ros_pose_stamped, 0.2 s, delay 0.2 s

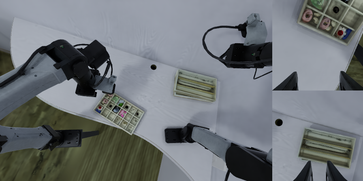R 268 -359 313, 47 -2 -88, -3 -100 1, 19. L 206 127 153, -1 2 -100, -99 11 1, 50. Camera 43 -16 668, 29 -8 -95, -2 -100 7
right_pose: {position: {x: 0.2684, y: -0.3594, z: 0.3133}, orientation: {x: 0.971, y: -0.013, z: 0.240, w: 0.009}}
right_gripper: {position: 0.0192}
left_pose: {position: {x: 0.2062, y: 0.1270, z: 0.1534}, orientation: {x: -0.666, y: 0.746, z: 0.008, w: 0.002}}
left_gripper: {position: 0.0502}

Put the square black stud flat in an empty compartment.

right_pose: {position: {x: 0.2682, y: -0.3593, z: 0.3131}, orientation: {x: 0.971, y: -0.013, z: 0.240, w: 0.010}}
right_gripper: {position: 0.0194}
left_pose: {position: {x: 0.2076, y: 0.1548, z: 0.1695}, orientation: {x: -0.686, y: 0.727, z: 0.006, w: -0.001}}
left_gripper: {position: 0.0602}
